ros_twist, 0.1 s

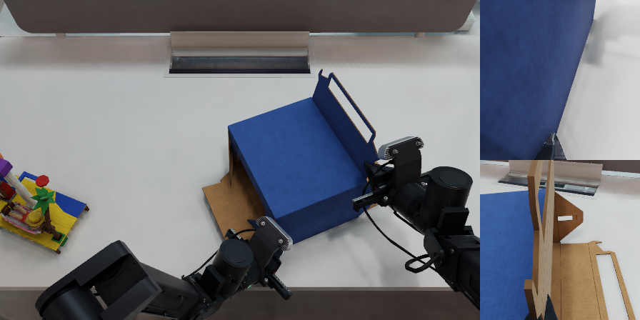R 431 -223 157, 83 40 -39, 40 -91 -9, 2. L 325 -66 19, 57 -68 -46, -76 -65 3, 0. Camera -3 10 867, 53 1 -85, 1 -100 -1

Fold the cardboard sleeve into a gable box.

right_twist: {linear: {x: -0.037, y: -0.008, z: -0.008}, angular: {x: 0.02, y: 0.03, z: 0.03}}
right_gripper: {position: 0.000}
left_twist: {linear: {x: 0.010, y: 0.003, z: -0.004}, angular: {x: -0.16, y: -0.16, z: 0.01}}
left_gripper: {position: 0.000}
